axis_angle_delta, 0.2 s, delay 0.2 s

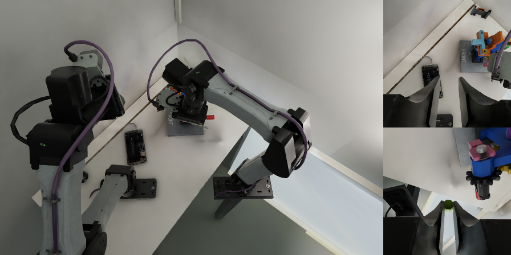R 177 -41 171, 10 15 -98, 97 -21 7, 12. L 164 182 325, 85 -9 -51, 0 -99 17, 26. Camera -192 -8 837, 47 -2 -88, -2 -100 1

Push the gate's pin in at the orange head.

right position: 3.2 4.7 5.9; rotation: 0.83 -0.27 -0.48 21.5; gripper: 0.0
left position: 0.0 0.0 0.0; rotation: -0.82 -0.09 0.57 0.1; gripper: 2.7
